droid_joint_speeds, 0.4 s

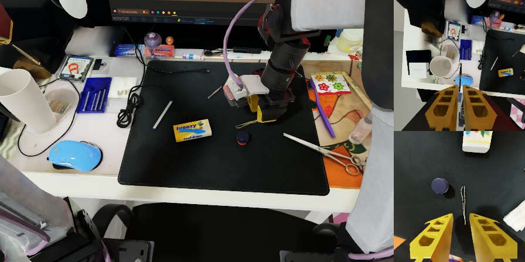R joints 16 114 80 -58 -14 -98, 329 -87 45, -11 22 -97, 92 39 -2, 27. L joints 34 91 102 -84 12 24, 286 370 273, 36 -1 -93, 12 -99 5, 7. Camera -81 3 544, 57 8 -81, 8 -100 -4

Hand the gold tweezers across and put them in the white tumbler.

[0.00, 0.00, 0.00, 0.00, 0.01, -0.01, 0.70, 0.02, 0.05, 0.01, 0.06, -0.19, 0.01, 1.00]
